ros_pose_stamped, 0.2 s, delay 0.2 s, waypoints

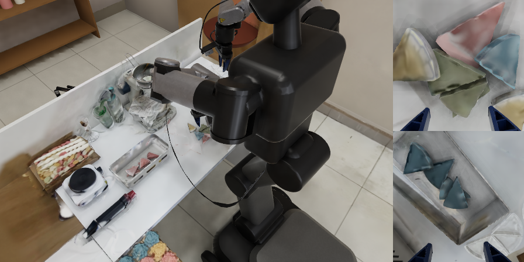R 430 -261 166, 0 0 -100, 89 -45 0, 42. L 301 2 51, 0 0 -100, 39 92 0, 47. Camera -276 610 1011, 45 -44 -77, -70 -72 0
right_pose: {position: {x: 0.4302, y: -0.2607, z: 0.1662}, orientation: {x: -0.852, y: -0.523, z: 0.000, w: 0.002}}
right_gripper: {position: 0.0423}
left_pose: {position: {x: 0.3013, y: 0.0016, z: 0.0514}, orientation: {x: -0.201, y: -0.980, z: 0.001, w: 0.000}}
left_gripper: {position: 0.0472}

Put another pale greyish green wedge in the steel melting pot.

right_pose: {position: {x: 0.4299, y: -0.2611, z: 0.1660}, orientation: {x: -0.854, y: -0.521, z: 0.000, w: 0.002}}
right_gripper: {position: 0.0417}
left_pose: {position: {x: 0.3017, y: 0.0015, z: 0.0270}, orientation: {x: -0.202, y: -0.979, z: 0.002, w: 0.002}}
left_gripper: {position: 0.0461}
